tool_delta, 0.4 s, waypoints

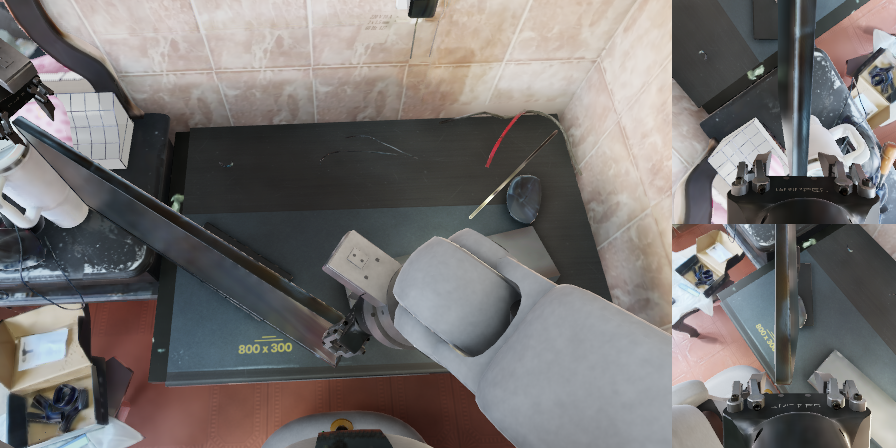R 5 627 152, -29 94 19, 54 0 84, 59. L -474 628 449, -18 98 10, -53 -1 -85, 57. Camera 992, 0 91 41, 100 0 0

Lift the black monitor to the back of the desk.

R498495541502499500499 L502503542499500500499
